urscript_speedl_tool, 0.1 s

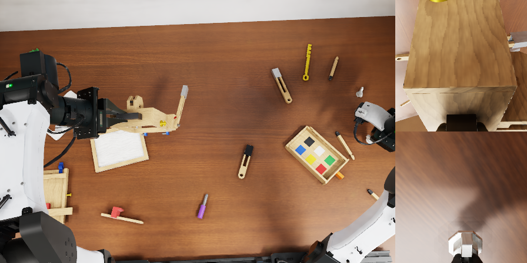R 495 859 317, -3 100 6, 62 -3 79, 4. L -170 670 299, 66 72 23, -3 -27 96, 14. Camera 896, 0 93 37, 100 0 0

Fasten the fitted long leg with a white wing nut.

speedl(in_tool([0.142, 0.028, 0.029, -0.22, 0.32, -0.24]), a=5) # right
rq_move(255) # right
speedl(in_tool([0.000, 0.000, 0.000, 0.00, 0.00, 0.00]), a=5) # left
rq_move(255) # left
